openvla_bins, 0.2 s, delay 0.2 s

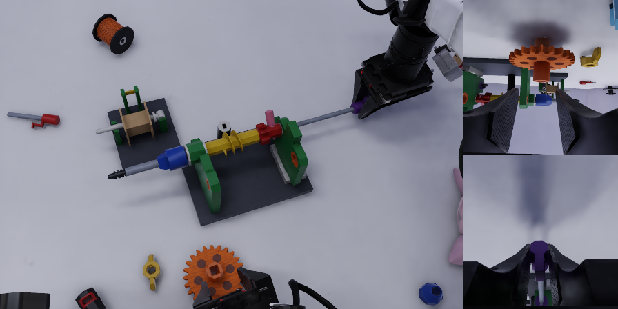R 228 -82 809, 0 47 88, 33 83 -44, 18. L -7 174 618, -21 -1 98, -93 32 -20, 43. Camera 706, 5 -47 -88

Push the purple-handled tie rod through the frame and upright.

128 128 128 128 128 128 0 128 128 128 128 128 128 126
